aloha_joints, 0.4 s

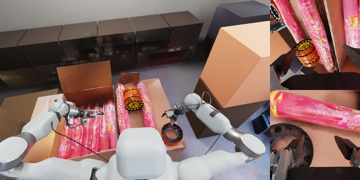R joints 35 16 -65 105 31 -9 -74, 405 -203 862, 3 50 -87, 95 26 19, 72. L joints 67 40 -14 -105 46 -45 -35, 418 283 955, 30 -64 -71, 15 77 -62, 100. Camera -117 3 1839, 66 1 -75, -2 -100 -3
[1.164, 0.699, -0.249, -1.832, 0.810, -0.792, -0.607, 0.99, 0.603, 0.272, -1.138, 1.835, 0.544, -0.153, -1.289, 0.71]

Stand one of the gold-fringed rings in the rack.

[1.164, 0.699, -0.249, -1.832, 0.810, -0.792, -0.607, 1.00, 0.587, 0.317, -1.183, 1.673, 0.566, -0.125, -1.467, 0.72]
